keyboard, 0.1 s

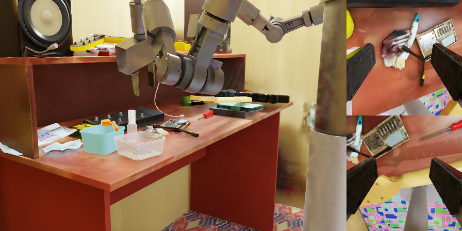R 109 52 1319, -16 98 -12, 70 20 68, 56. L -94 114 1095, 2 90 44, 64 -35 68, 61. Camera 285, 0 19 98, 100 0 0

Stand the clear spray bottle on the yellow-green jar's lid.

R> x1 L> d1 f4 s2 k2 q3 x1
